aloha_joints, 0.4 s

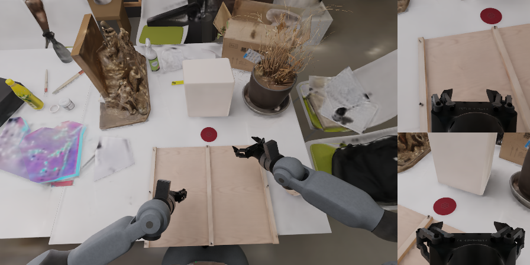R joints -14 30 -53 107 78 -19 21, 554 -162 137, 68 36 -64, 46 -89 -1, 102. L joints 62 -44 12 -135 -101 39 -82, 343 133 115, 47 -8 -88, -16 -99 0, 71. Camera 151 16 1000, 46 2 -89, 2 -100 -2
[1.084, -0.768, 0.210, -2.352, -1.770, 0.681, -1.439, 0.70, -0.237, 0.518, -0.933, 1.864, 1.363, -0.333, 0.367, 1.00]

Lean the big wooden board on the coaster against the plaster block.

[0.637, -0.812, 0.702, -2.251, -1.905, 0.322, -1.528, 0.63, -0.248, 0.344, -0.940, 1.938, 1.313, -0.271, 0.233, 1.00]
